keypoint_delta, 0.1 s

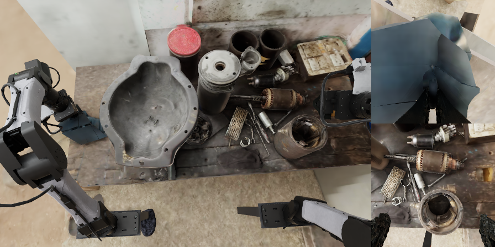R 392 554 253, -5 89 46, 100 3 6, 94. L -406 798 316, 7 100 1, -51 3 86, 9. Camera 872, 1 94 33, 100 -1 0

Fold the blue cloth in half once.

L505515514498499484491499500
